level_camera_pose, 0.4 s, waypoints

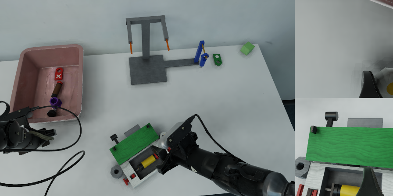R 40 597 152, -60 66 45, 70 16 70, 40. L -346 671 178, -8 98 19, 93 0 38, 35. Camera 703, 0 89 45, 100 0 0
R510649288440566545570516570040 L414668294492598519593500538035

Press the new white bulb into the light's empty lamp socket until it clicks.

L414664294492598519593500538018
